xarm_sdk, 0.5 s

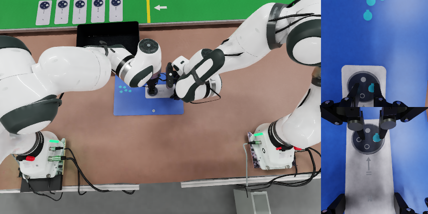R 258 -84 9, 1 35 -94, 100 -2 1, 73. L 266 19 31, -2 1 -100, 100 1 -2, 24. Camera -158 -8 1029, 31 -1 -95, -4 -100 0
right.set_servo_cartesian([258.0, -83.8, 8.9, 179.6, -20.7, 89.3])
right.set_gripper_position(697)
left.set_servo_cartesian([266.0, 18.7, 30.9, -178.8, -0.5, 90.7])
left.set_gripper_position(225)

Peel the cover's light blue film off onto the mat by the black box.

right.set_servo_cartesian([256.0, -87.1, 7.7, 179.8, -20.4, 89.3])
right.set_gripper_position(571)
left.set_servo_cartesian([273.3, 15.9, 17.9, -180.2, -0.3, 90.0])
left.set_gripper_position(221)
